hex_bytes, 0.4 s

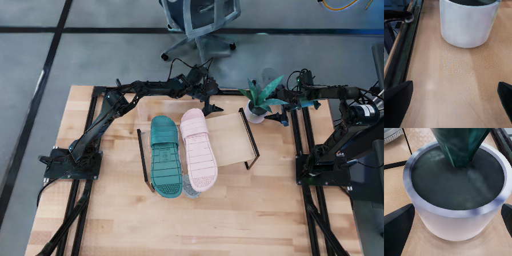R 325 978 550, -82 56 6, 8 2 100, 79. L 128 982 590, 85 51 -7, -8 -1 -100, 79. Camera 1031, 0 91 42, 100 0 0

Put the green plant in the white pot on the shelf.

9238659A98067927EF002800800800800800800000
